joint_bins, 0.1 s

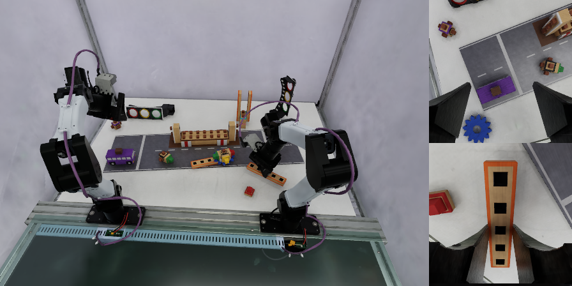R joints 16 70 41 -47 -12 -40, 194 -238 52, 16 26 -95, 85 -53 0, 31. L joints 21 63 66 -48 28 24, 288 349 238, 76 -20 -62, -26 -97 0, 87. Camera -459 -83 819, 72 5 -69, 6 -100 -1

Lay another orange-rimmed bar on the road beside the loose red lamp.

128 129 126 131 128 128 0 128 128 128 128 128 128 254
